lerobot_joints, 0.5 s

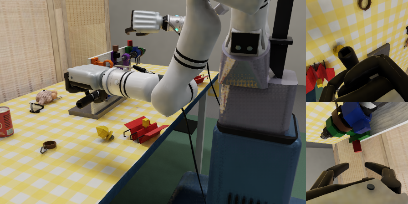R joints 85 -88 -16 -117 -31 110 -93, 462 -123 265, 74 -43 -51, 59 78 20, 29, tips -7 74 133, -6 126 140, -14 89 85, -32 88 81, -51 93 79. L joints -5 -75 -18 -87 102 64 8, 366 319 145, 32 -46 -83, 87 -20 45, 21, tips 13 73 133, 16 119 139, 20 86 84, 37 87 77, 55 94 72. Camera -49 878 391, 36 -86 -35, -92 -39 0
{"right_j1.pos": 85.2, "right_j2.pos": -87.5, "right_j3.pos": -16.3, "right_j4.pos": -117.1, "right_j5.pos": -31.0, "right_j6.pos": 110.1, "right_j7.pos": -93.2, "right_grip.pos": 28, "right_thumb_x.pos": -7.2, "right_thumb_y.pos": 73.9, "right_thumb_z.pos": 133.3, "right_index_x.pos": -5.6, "right_index_y.pos": 125.9, "right_index_z.pos": 139.9, "right_middle_x.pos": -13.9, "right_middle_y.pos": 88.6, "right_middle_z.pos": 85.5, "right_ring_x.pos": -31.9, "right_ring_y.pos": 88.0, "right_ring_z.pos": 81.1, "right_little_x.pos": -51.1, "right_little_y.pos": 93.5, "right_little_z.pos": 78.8, "left_j1.pos": -5.0, "left_j2.pos": -75.2, "left_j3.pos": -17.9, "left_j4.pos": -86.6, "left_j5.pos": 102.5, "left_j6.pos": 64.4, "left_j7.pos": 7.7, "left_grip.pos": 21, "left_thumb_x.pos": 13.0, "left_thumb_y.pos": 73.2, "left_thumb_z.pos": 132.9, "left_index_x.pos": 15.5, "left_index_y.pos": 118.6, "left_index_z.pos": 139.1, "left_middle_x.pos": 20.2, "left_middle_y.pos": 86.1, "left_middle_z.pos": 83.8, "left_ring_x.pos": 37.4, "left_ring_y.pos": 87.4, "left_ring_z.pos": 77.2, "left_little_x.pos": 55.5, "left_little_y.pos": 94.1, "left_little_z.pos": 72.5}

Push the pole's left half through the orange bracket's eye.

{"right_j1.pos": 85.2, "right_j2.pos": -87.5, "right_j3.pos": -16.3, "right_j4.pos": -117.1, "right_j5.pos": -31.0, "right_j6.pos": 110.1, "right_j7.pos": -93.2, "right_grip.pos": 31, "right_thumb_x.pos": -7.2, "right_thumb_y.pos": 74.1, "right_thumb_z.pos": 133.2, "right_index_x.pos": -5.5, "right_index_y.pos": 125.6, "right_index_z.pos": 139.8, "right_middle_x.pos": -13.9, "right_middle_y.pos": 88.6, "right_middle_z.pos": 85.4, "right_ring_x.pos": -31.9, "right_ring_y.pos": 88.0, "right_ring_z.pos": 81.1, "right_little_x.pos": -51.1, "right_little_y.pos": 93.5, "right_little_z.pos": 78.7, "left_j1.pos": -9.8, "left_j2.pos": -81.2, "left_j3.pos": -23.4, "left_j4.pos": -90.6, "left_j5.pos": 100.1, "left_j6.pos": 64.7, "left_j7.pos": 19.7, "left_grip.pos": 0, "left_thumb_x.pos": 13.0, "left_thumb_y.pos": 73.2, "left_thumb_z.pos": 132.9, "left_index_x.pos": 15.5, "left_index_y.pos": 118.5, "left_index_z.pos": 139.0, "left_middle_x.pos": 20.2, "left_middle_y.pos": 86.1, "left_middle_z.pos": 83.8, "left_ring_x.pos": 37.4, "left_ring_y.pos": 87.4, "left_ring_z.pos": 77.2, "left_little_x.pos": 55.5, "left_little_y.pos": 94.1, "left_little_z.pos": 72.5}
